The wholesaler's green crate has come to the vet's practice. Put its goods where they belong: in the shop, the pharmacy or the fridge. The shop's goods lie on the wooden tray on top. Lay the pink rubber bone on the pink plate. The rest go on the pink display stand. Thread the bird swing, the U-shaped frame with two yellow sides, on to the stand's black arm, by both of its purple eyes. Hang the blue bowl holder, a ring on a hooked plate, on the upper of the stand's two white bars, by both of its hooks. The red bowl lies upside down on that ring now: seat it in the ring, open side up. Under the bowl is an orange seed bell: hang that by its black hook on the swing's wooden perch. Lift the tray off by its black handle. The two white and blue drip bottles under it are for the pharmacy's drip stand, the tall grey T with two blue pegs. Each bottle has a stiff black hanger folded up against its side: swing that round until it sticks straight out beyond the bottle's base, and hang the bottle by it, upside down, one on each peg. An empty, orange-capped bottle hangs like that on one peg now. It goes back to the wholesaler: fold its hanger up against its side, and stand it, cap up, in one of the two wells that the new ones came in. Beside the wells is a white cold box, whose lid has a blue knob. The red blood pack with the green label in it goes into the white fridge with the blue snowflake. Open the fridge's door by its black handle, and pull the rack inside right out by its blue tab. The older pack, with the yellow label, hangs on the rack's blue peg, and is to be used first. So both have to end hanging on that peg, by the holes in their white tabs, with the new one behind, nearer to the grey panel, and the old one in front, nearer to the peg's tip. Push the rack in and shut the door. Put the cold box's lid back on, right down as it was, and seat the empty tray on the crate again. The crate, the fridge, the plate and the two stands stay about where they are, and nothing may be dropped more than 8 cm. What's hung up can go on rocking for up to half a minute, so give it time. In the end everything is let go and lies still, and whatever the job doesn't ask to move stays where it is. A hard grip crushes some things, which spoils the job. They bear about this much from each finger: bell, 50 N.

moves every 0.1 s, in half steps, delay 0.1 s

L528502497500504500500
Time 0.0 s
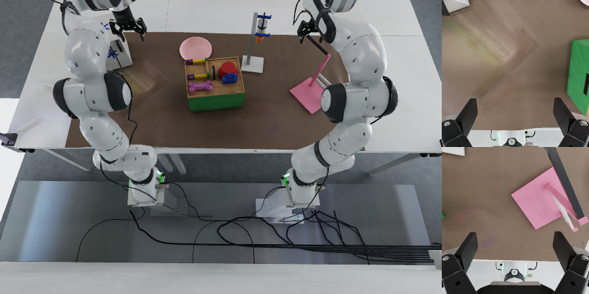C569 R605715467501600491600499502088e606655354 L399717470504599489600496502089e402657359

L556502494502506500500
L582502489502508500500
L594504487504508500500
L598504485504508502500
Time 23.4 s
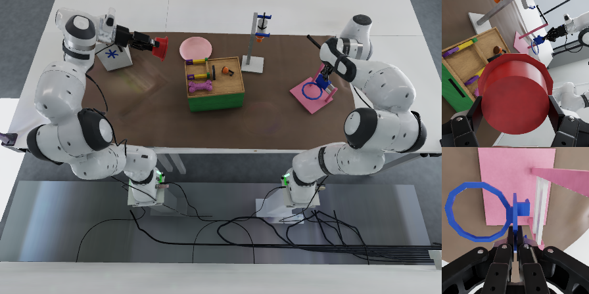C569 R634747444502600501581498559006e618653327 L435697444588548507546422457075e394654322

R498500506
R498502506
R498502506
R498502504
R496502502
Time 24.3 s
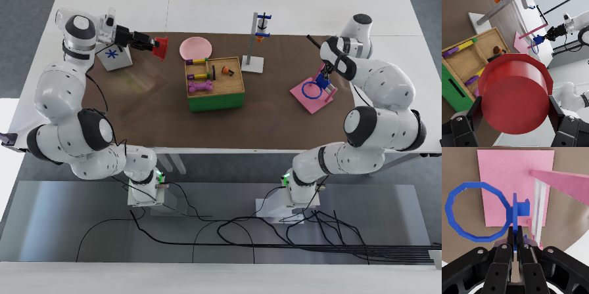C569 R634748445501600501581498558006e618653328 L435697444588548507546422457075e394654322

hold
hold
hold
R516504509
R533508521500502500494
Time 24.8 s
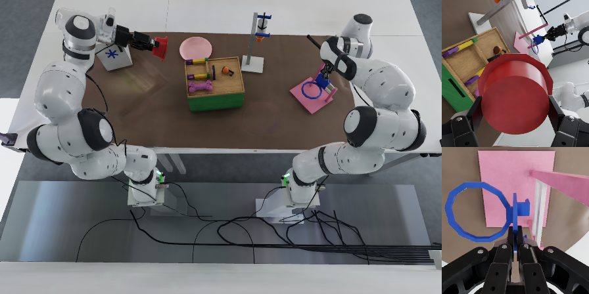C569 R634748445501600501581499558006e618653329 L435697444588548507546422457075e394654322

R543512528
R547514534
R539514533
R531514529
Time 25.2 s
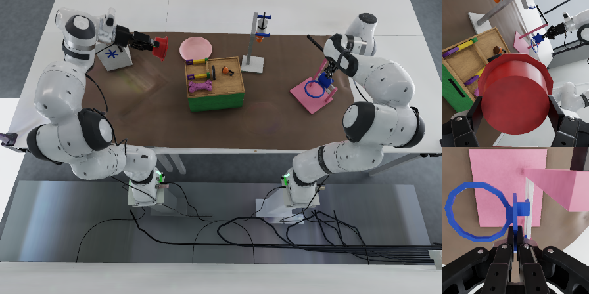C569 R639749448500600501582500558006e618653332 L435697444588548507546422457075e394654322

R521518521
R512522514
R504528508
R500530504
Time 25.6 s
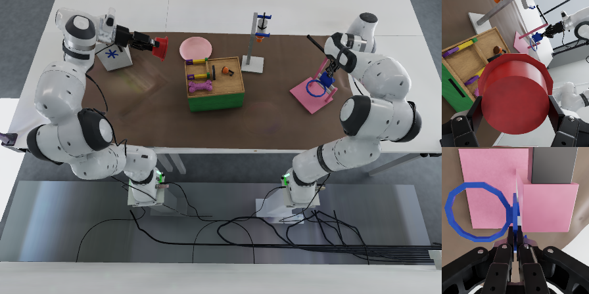C569 R641751450500600500582500558006e617653337 L435697444588548507546422457075e394654322

R502526502
R500528500
R500526498
R500528496
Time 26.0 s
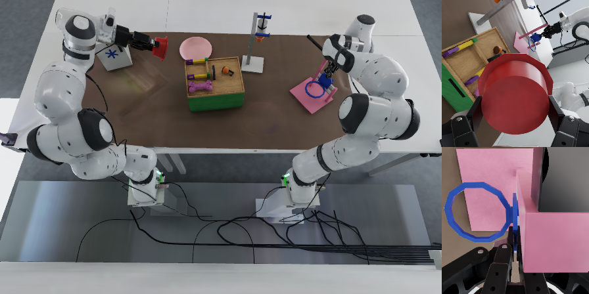C569 R641754451501600500582500558006e616653338 L435697444588548507546422457075e394654322

R500524496
R500526496
R500526496
R498522496
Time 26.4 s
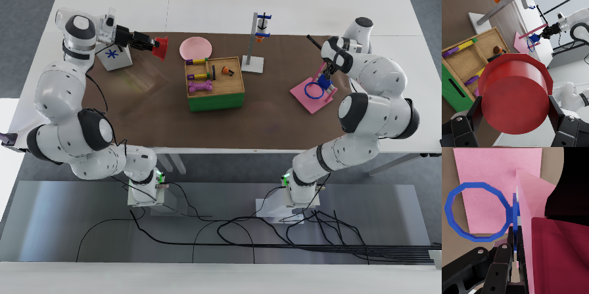C569 R641757451501600500582499558006e616653339 L435697444588548507546422457075e394654322

R498518496
R500516496
R500516494
R500516494
R498516494
R500516494
R500516494
R498516494
R500510498
R500502500
R500502500500500500518
R500502500500500500518
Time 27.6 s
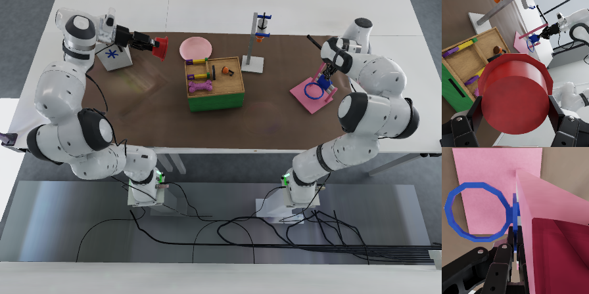C569 R641757451501600500582499558006e616653339 L435697444588548507546422457075e394654322

R500502500500500500518
R500502500500500500508
hold
hold
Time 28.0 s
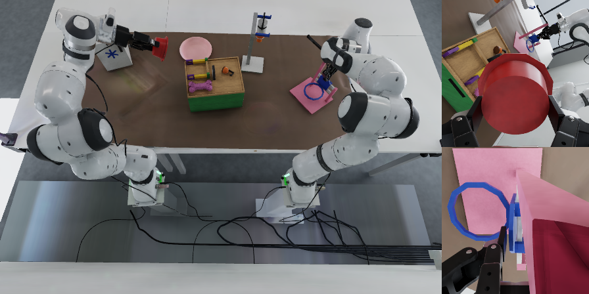C569 R641758451501600500582499558024e616653339 L435697444588548507546422457075e394654322

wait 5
R498470500
R498440498
R498416498
R498396492
R498386488
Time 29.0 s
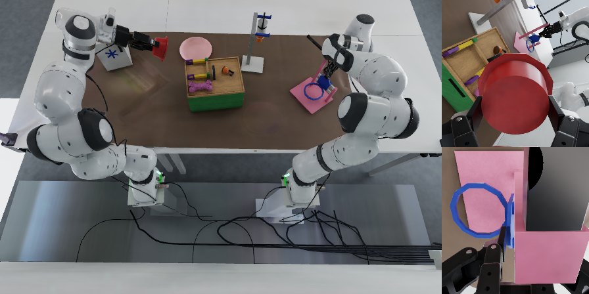C569 R641752452501600500582499558024e616653339 L435697444588548507546422457075e394654322

R498386486
R491388484498504502500
R487392484498506502500
R483398485496506504500
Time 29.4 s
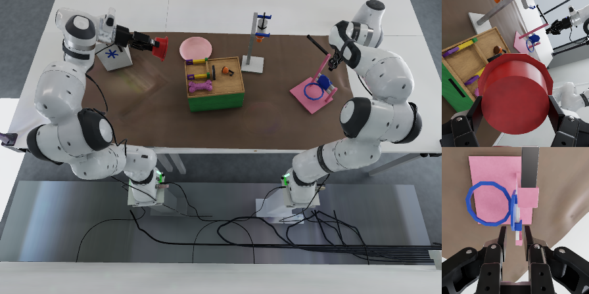C569 R640737452500600501581500559024e617653335 L435697444588548507546422457075e394654322

R469402485494510508516
R457404486494512512516
R462422487494512510515
R456428488492512512500
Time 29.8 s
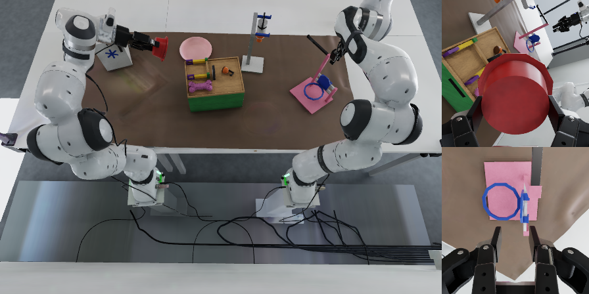C569 R636724451495600499582505557038e617653334 L435697444588548507546422457075e394654322

R448430488491514516500
R438430488489516518500 L528496501500500492490
R432430492489518520500 L556494500499500484490
R428434495487518520500 L582490503501500478490
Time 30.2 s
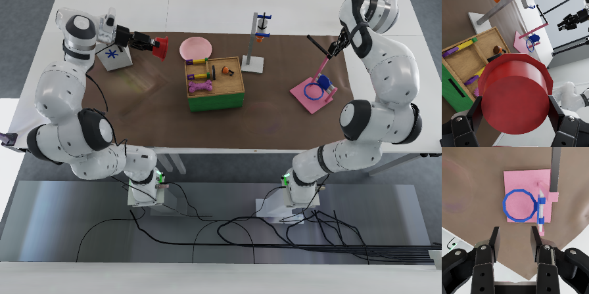C569 R627714450485599497583514553040e616653334 L436696444588547506545422457075e395654322

R426438497487518520500 L598492505501498472490
R426440497485518521500 L602494508501496470490
R424442497485518521500 L600496508503496470490
R424442495485518521500 L596496509505496470490
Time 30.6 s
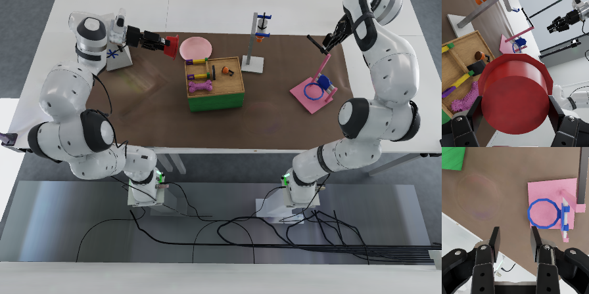C569 R615706450472596495584527547040e616653336 L449694443592538504536417457075e395653322

R426442495485518521500 L594496511505494470490
R426442493485518523500 L594498511505494470490
R426440493483518523500 L595500513505494472490
R426440493483516523500 L593500513505494472490
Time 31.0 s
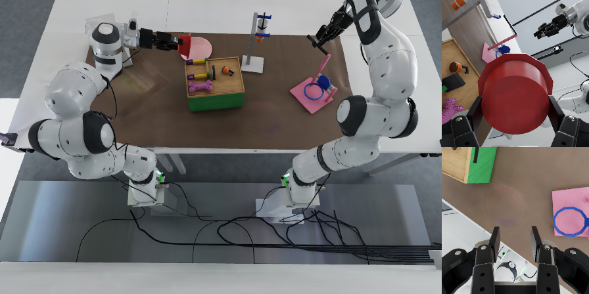C569 R603698450458591493582541540040e615653338 L464692443597525504524413456075e395653323

R426440493483516521500 L593502517505494472490
R426442493483516521500 L591504521503494472490
R426442491483516521500 L593506523503492472490
R426442489483516521500 L593508525503492472490
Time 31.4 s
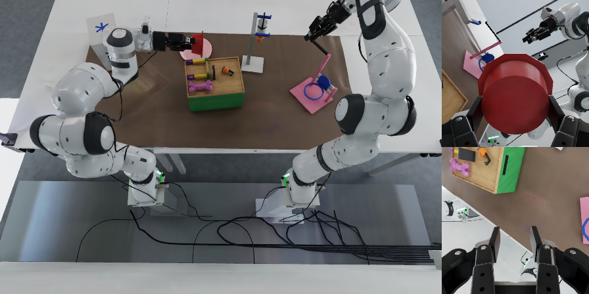C569 R591690450446584491578554532040e614653340 L478690442599512504513412455075e396653324

R426442489483516521500 L593510525503492474490
R424442489483516521500 L591510525501492474490
R423442487483516521500 L591510525501492474490
R423442487485516521500 L591510525501492474490
